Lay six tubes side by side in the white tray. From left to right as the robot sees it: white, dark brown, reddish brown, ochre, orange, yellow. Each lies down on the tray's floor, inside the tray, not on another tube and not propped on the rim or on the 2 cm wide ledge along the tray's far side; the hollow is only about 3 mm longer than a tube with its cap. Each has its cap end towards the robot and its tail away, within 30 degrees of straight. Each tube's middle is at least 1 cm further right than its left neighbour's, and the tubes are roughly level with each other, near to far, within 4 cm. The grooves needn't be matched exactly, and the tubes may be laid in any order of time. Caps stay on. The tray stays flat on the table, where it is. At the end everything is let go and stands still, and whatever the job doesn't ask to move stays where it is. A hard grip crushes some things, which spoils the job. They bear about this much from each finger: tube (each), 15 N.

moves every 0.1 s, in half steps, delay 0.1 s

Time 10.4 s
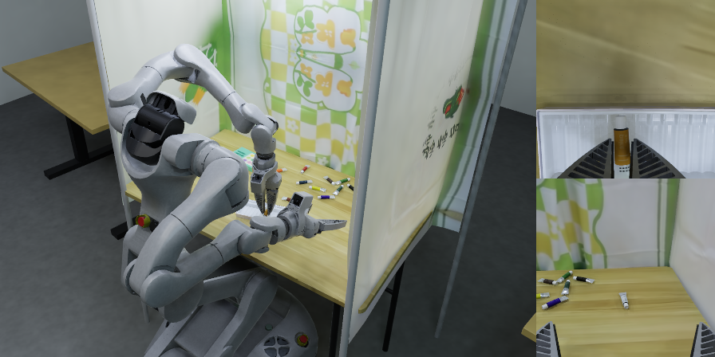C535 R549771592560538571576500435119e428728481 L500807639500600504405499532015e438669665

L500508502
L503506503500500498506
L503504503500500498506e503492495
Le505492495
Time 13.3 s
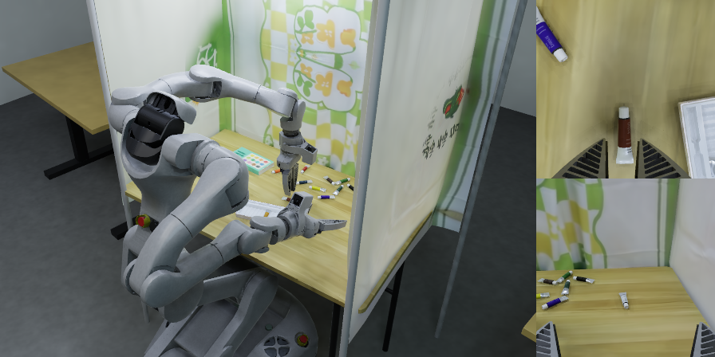C535 R549771592560538571576500435119e428728481 L522801663501600499451500413026e450681659

L500504498
Le505492495
Le505490495
L503496503
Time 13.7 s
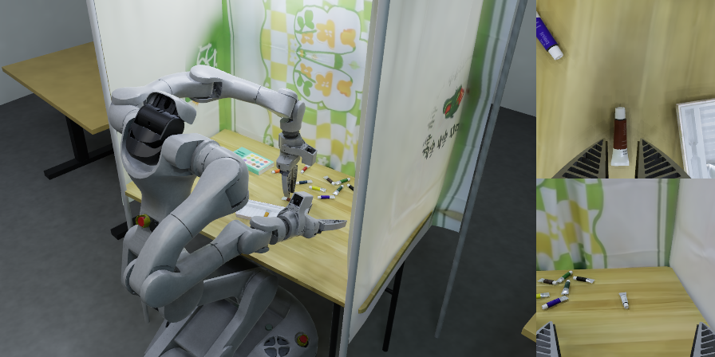C535 R549771592560538571576500435119e428728481 L521802663501600498453499412026e450682659

hold
hold
L502502498
L505504497
L507512496
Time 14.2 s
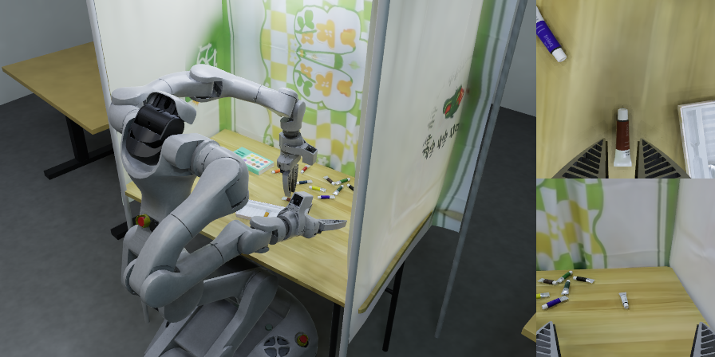C535 R549771592560538571576500435119e428728481 L522802663501600498452499412026e451681658

L507518494
L503524495e517500484
L500526500e515500484
L507518503
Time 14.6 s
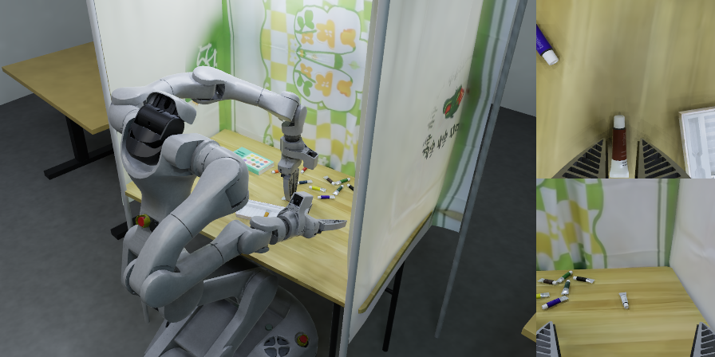C535 R549771592560538571576500435119e428728481 L523806662501600498453499412026e453682657

L502520502
L498518498500500502493
L498514500500500502493
L500508500500500500491
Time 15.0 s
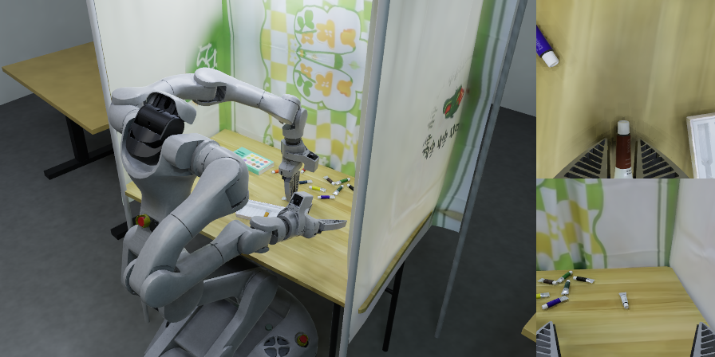C535 R549771592560538571576500435119e428728481 L523809662501600499453499412020e454683655

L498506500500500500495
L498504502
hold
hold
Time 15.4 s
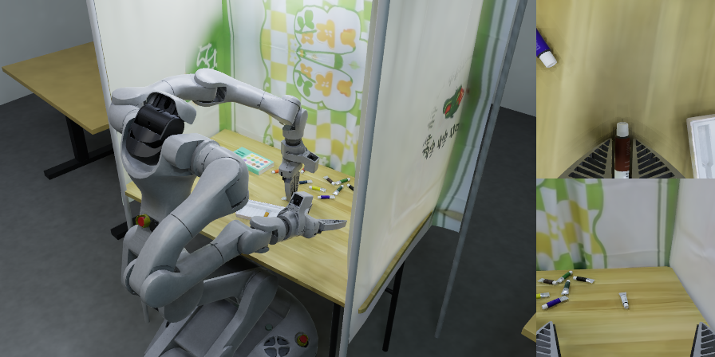C535 R549771592560538571576500435119e428728481 L523809662501600498453499412014e454683655

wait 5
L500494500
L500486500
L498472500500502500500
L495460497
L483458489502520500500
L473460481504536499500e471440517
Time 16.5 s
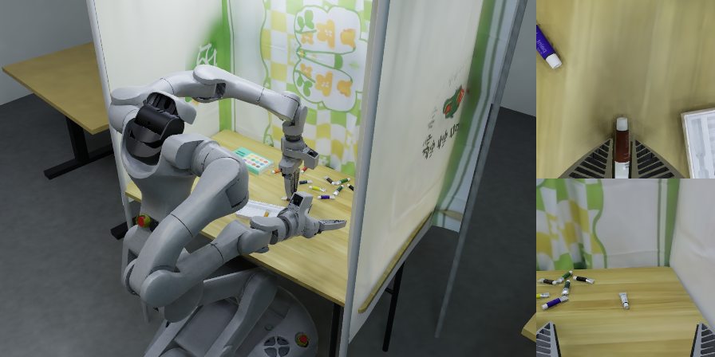C535 R549771592560538571576500435119e428728481 L523804661501600499449499414013e452679656

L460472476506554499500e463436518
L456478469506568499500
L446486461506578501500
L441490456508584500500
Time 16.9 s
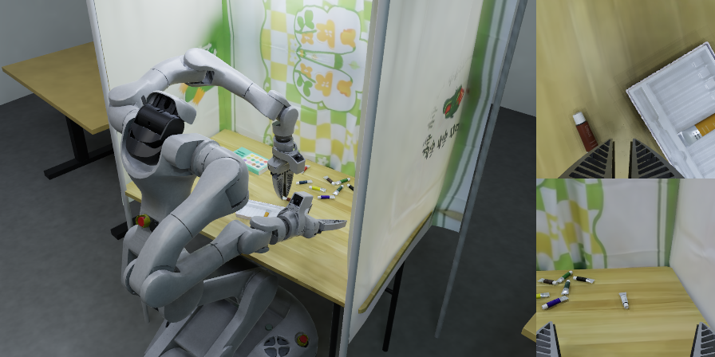C535 R549771592560538571576500435119e428728481 L514801655501600502418502442013e446669660

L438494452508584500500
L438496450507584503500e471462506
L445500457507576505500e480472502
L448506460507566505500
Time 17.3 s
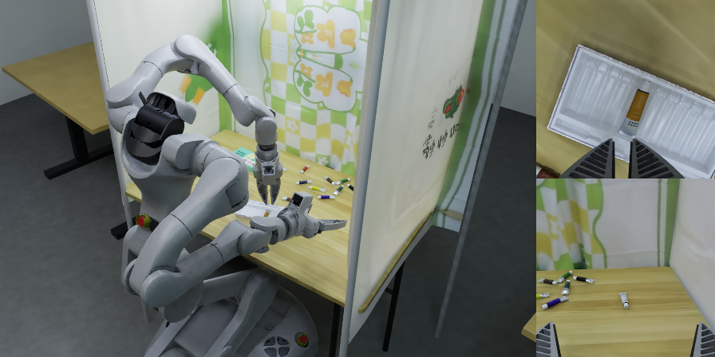C535 R549771592560538571576500435119e428728481 L501802645503600507400503500013e440660661

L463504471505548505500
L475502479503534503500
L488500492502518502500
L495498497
